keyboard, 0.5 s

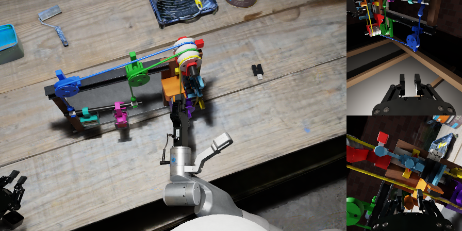R 20 822 387, 0 -7 100, 38 92 6, 26. L -377 777 162, 55 -18 82, -83 0 56, 18. Camera 1067, 0 92 39, 100 0 0

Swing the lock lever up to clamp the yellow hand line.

R> f4 s36
